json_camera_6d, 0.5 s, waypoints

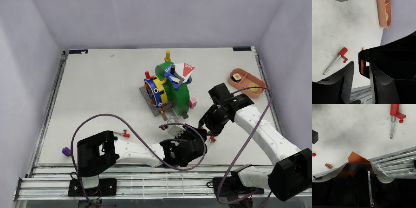R 199 107 905, -16 33 93, 75 65 -11, 36. L 185 119 904, 38 -51 77, 46 -62 -63, 27. Camera 971, -2 -51 -86
{"right": {"position": [0.199, 0.107, 0.905], "rotation": [0.642, -0.681, 0.352, 0.750, 0.653, -0.106], "gripper": 0.036}, "left": {"position": [0.185, 0.119, 0.904], "rotation": [-0.804, -0.595, 0.003, 0.458, -0.622, -0.635], "gripper": 0.027}}

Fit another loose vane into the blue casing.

{"right": {"position": [0.200, 0.107, 0.905], "rotation": [0.643, -0.681, 0.350, 0.750, 0.653, -0.105], "gripper": 0.000}, "left": {"position": [0.186, 0.119, 0.903], "rotation": [-0.809, -0.588, 0.013, 0.443, -0.623, -0.645], "gripper": 0.024}}
